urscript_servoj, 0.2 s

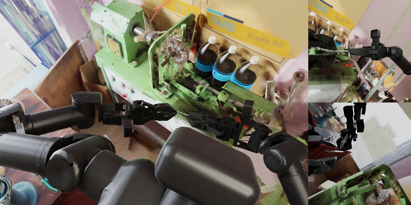R joints -29 -39 39 -114 -65 42 33, 355 82 346, -3 98 -20, 87 -7 -49, 26. L joints 46 68 12 -125 -14 -28 2, 344 143 340, 56 -82 -14, -49 -19 -85, 5. Camera -17 32 1067, 43 24 -87, 49 -87 0
servoj([-0.4993, -0.6755, 0.6784, -1.9941, -1.1304, 0.7274, 0.5809]) # right
rq_move(184) # right
servoj([0.8079, 1.1894, 0.2175, -2.1762, -0.2382, -0.4869, 0.0296]) # left
rq_move(241) # left

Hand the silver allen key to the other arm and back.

servoj([-0.4954, -0.6722, 0.6772, -1.9920, -1.1294, 0.7218, 0.5847]) # right
rq_move(255) # right
rq_move(255) # left
